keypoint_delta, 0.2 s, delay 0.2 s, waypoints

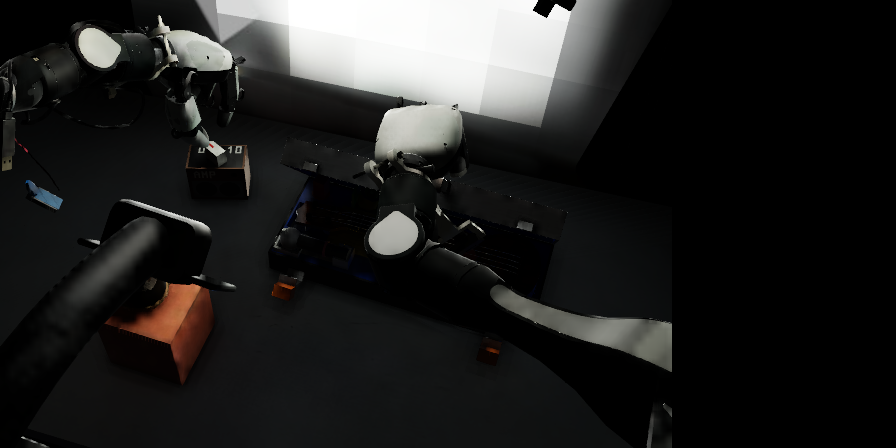R 94 750 688, -36 78 51, 28 -43 86, 16, tips -48 -92 64, -48 -50 69, -30 -74 2, -42 -74 -12, -52 -71 -29. L -171 810 837, 28 93 -25, 51 7 86, 31, tips 10 -98 78, 11 -41 79, 18 -73 14, 36 -72 5, 55 -70 -2. Camera 938, 0 77 64, 100 0 0

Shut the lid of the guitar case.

R485536456505498508499507491t500500500 L499500501504499504499499495t500501500i500499500
